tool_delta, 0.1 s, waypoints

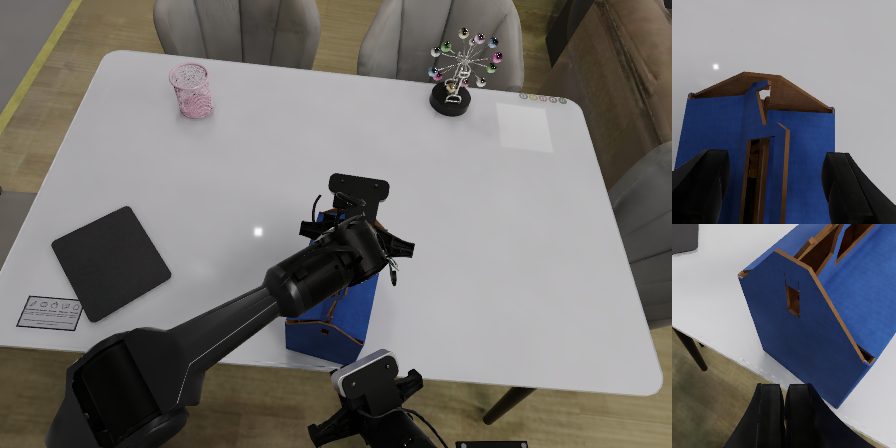R 68 654 136, -40 65 65, 88 7 47, 0. L 88 611 344, 15 81 56, 98 -4 -21, 49. Camera 814, 8 86 51, 100 -9 0

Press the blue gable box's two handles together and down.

R518504499496509494500 L509495504502506505501
